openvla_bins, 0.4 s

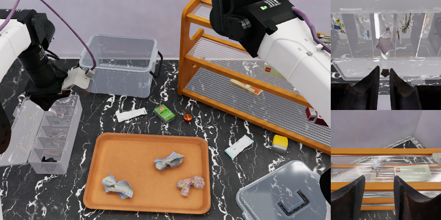R 193 -218 657, 52 -51 68, 85 41 -34, 37. L -308 -10 814, 13 66 74, -3 75 -66, 11. Camera 734, 0 -65 -76

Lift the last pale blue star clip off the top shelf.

131 121 138 125 128 144 99 128 127 128 128 128 128 22
